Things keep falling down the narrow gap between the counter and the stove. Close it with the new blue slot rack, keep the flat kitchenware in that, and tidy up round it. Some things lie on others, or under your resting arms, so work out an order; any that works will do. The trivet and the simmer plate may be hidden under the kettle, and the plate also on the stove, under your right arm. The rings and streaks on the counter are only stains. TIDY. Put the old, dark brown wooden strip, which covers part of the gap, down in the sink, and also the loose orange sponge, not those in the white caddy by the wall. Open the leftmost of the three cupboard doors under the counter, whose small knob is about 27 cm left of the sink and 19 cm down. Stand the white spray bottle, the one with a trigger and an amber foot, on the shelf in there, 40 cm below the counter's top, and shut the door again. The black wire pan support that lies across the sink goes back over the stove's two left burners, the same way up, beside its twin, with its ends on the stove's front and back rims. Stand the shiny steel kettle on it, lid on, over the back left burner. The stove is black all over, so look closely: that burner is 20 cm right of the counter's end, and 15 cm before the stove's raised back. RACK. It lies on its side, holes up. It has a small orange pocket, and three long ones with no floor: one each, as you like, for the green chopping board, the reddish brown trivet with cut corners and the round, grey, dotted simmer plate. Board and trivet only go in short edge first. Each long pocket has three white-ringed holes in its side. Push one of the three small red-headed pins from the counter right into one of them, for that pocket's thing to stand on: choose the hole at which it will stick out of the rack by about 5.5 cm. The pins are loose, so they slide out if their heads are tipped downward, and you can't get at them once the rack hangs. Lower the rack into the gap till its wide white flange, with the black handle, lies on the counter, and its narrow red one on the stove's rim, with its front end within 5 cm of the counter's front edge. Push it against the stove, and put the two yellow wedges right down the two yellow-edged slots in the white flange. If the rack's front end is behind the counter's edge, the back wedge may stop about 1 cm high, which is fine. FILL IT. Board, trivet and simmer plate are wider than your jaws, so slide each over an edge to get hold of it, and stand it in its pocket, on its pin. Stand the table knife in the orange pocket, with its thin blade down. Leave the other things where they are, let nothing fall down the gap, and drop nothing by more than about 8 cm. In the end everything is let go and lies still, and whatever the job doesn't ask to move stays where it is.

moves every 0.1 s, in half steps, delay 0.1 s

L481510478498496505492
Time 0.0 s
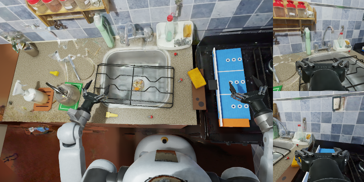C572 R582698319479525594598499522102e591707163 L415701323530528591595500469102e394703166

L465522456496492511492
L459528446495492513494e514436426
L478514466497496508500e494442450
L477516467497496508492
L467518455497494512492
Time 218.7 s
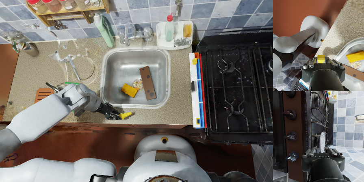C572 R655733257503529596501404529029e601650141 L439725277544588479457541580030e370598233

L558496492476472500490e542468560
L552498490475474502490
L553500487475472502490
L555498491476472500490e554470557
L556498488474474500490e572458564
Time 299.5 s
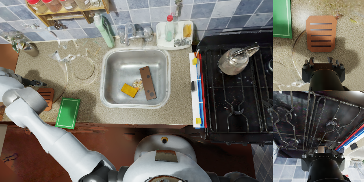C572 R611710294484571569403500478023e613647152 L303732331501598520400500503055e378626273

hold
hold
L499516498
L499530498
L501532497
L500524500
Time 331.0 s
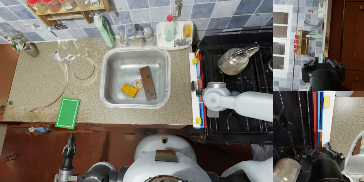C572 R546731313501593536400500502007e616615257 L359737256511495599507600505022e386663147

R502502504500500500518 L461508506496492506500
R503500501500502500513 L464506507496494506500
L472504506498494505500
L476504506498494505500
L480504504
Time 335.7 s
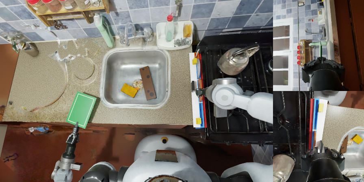C572 R538719310483593531402486489023e623615246 L377726273528488595494599514006e383663149

R483490505499492512500 L548488510508512503495
R481492502497490512500 L547486508506512504495
R471492499496486515500 L562484508509516505495
R470490502496486517500 L574480509511518504495e503516503
R480494500499490512500 L547488508507510501495e508516499
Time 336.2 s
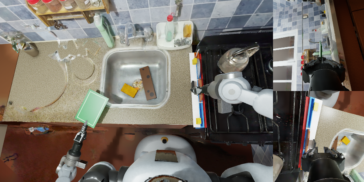C572 R531716310467591526406472478023e625619243 L393723274541483590492597522006e382665151

R482496499497492512500 L545486509507510501495
R473494494496486515500 L562486508509516505495
R473492499496486517500e500500500 L574480509511518506495
R482494499496492511500e496490502 L549484507506512504495
R487496499496490511500 L548484505505512502495
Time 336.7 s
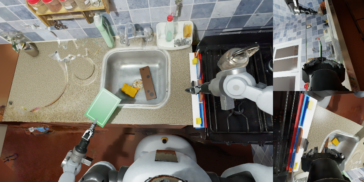C572 R526714310454587519413461471023e627621242 L406719276551479583492595529006e382668152

R474492496496484515500 L562484506509516505495e497514508
R474492496496486517500e496498506 L573482507511518504495e496520511
R484494498498492510500e493486505 L547484508508512503495
R487496495497490508500 L548486505506512504495
R475492493496486515500 L562484506509516505495
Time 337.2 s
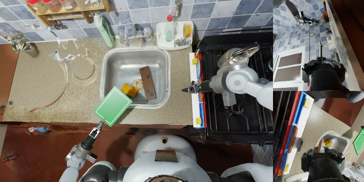C572 R519712308441580510424448462023e626620243 L422716277564477573493593536006e380670155

R473494494495486518500 L575480506511518504495
R486496497497492512500e488482512 L548486505508512503495
R485496496497490512500e484472514 L548484505506512504495
R482494493497486512500 L563484505509516505495
R478494494496486515500 L574476505511518504495
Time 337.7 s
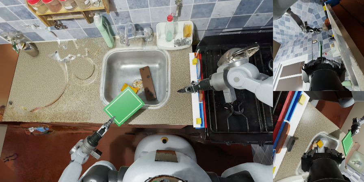C572 R514710307430572501435438456023e624619246 L436713278573475564494590543006e377673159

R485496496496490511500 L547484503506512504495
R485496496496490511500e477474523 L548484501508512503495
R476490491497486514500e472468530 L562484501509514505495
R481494491497486514500 L573478503509518505495
R487498495498490510500 L548484501508512503495
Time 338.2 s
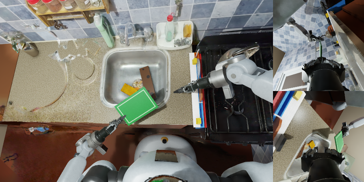C572 R508707305422562491450429451023e620617253 L451709278582475552496587549006e374676164

R480496494496486515500e474488535 L520490500
R466484487493478525500e463488551 Le493494505
R469490485493478525500 Le493494505
R470490487493478525500
R482496493496486515500e471500539
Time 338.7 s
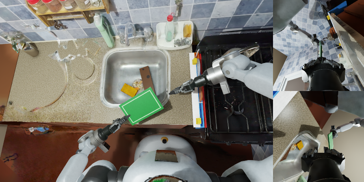C572 R501702302414543474475418448023e614618262 L454708278583474550497586551006e373677166

R482496495497488512500e468496536
R482492488496486515500
R481494491496486515500
R489498494498492510500
R489498496499492507500
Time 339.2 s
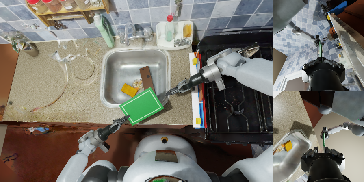C572 R497700300412532465489415449023e609621270 L454708278583474550497586551006e373677166

R490494491498490510500e477500523
R485494491498490510500e476502524
R490498491497492508500
R490496491498490510500
R490496493499492507500
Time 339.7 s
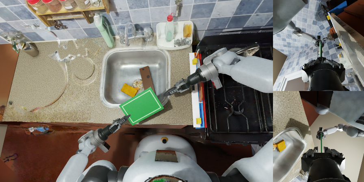C572 R494698299413523457502414450023e605623274 L454708278583474550497586551006e372676167

R492500497
R497500497
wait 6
R483506490
R466510482
R471506480
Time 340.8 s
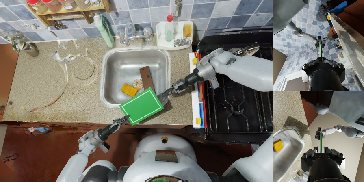C572 R490699297413523457503414449023e603624276 L454708278583474550497586551006e372676167

R477504482
R478506485
R478504484
R481504487
R487502490
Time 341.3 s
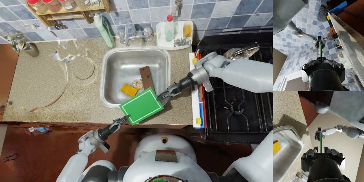C572 R485700294413522456503414450023e601625278 L454708278583474550497586551006e372676167

R490502491
R488502492
R487502490
R487502490
R490502493
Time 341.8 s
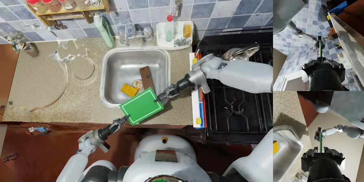C572 R482701293413522456503414450023e601625279 L454708278583474550497586551006e372676167

R495502493498500501477
R498500496498500501477
R499500498500500500487
R499500498500500500495
R499500498500500500495
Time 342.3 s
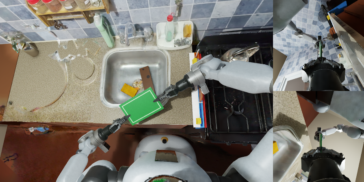C572 R482701292413522456503413450006e600626279 L454708278583474550497586551006e372676166

R499500498500500500495
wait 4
L500500500500500500517
L500500500500500500517
L500500500498500501514
L498502501498500501505
hold
hold
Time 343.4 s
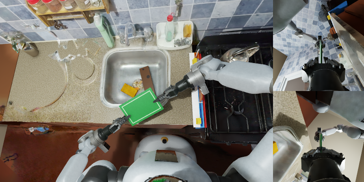C572 R482701292413522456503413450006e600626279 L454708278583474550497586550022e372676166

hold
L485506491
L473510483
L471514484
L477510486
L482508488
L485508491
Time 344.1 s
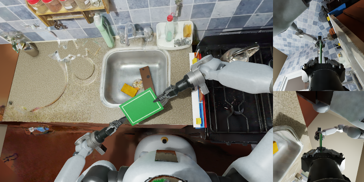C572 R482701292413522456503413450006e600626279 L448710275583474550497586550022e372674165

L486506493
L486506493
L488506492
L488506492
L491502495
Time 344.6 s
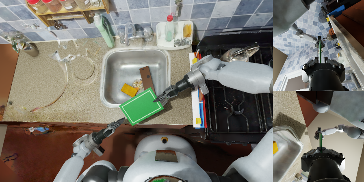C572 R482701292413522456503413450006e601625278 L444711273583474550497587550022e372673165

L497502497
hold
hold
R511496495501510488495
R520494491502520475495
R526486480501522473495
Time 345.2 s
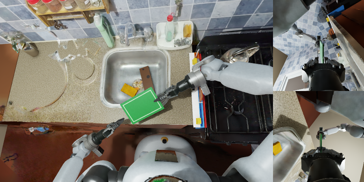C572 R484702293412531464491414450006e603621274 L444711273583474550497586550022e372672165

R526490475501520473495
R529494476501518471495
R529492476502518471495
R532494477503520472495
R533494475501518473495e495426434
